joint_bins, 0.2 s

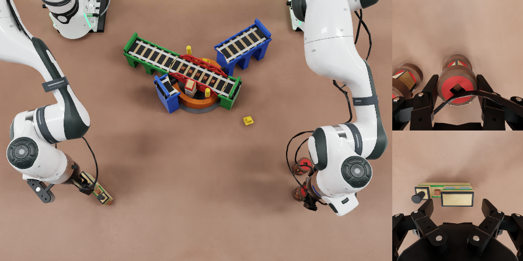R joints 8 41 5 -87 -4 128 58, 695 -373 96, 0 0 -100, -69 -72 0, 87. L joints -40 61 43 -71 -40 118 -69, 735 381 66, 1 2 -100, 96 -27 1, 52. Camera 859 22 1059, -33 -1 -94, 0 100 -1

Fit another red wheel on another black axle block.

128 128 128 128 128 128 128 255 128 128 128 128 128 128 128 226
